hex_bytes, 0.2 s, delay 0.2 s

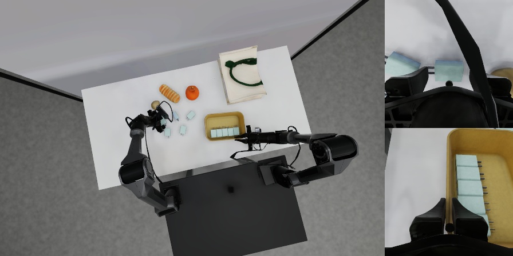R 258 832 -10, -79 61 -4, -9 -5 99, 8. L -199 865 99, 22 97 14, -52 -1 85, 71. Camera 895, -1 100 6, 100 1 0

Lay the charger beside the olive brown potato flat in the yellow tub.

800800800800800800FA78008008007FB7FA7FA4E7
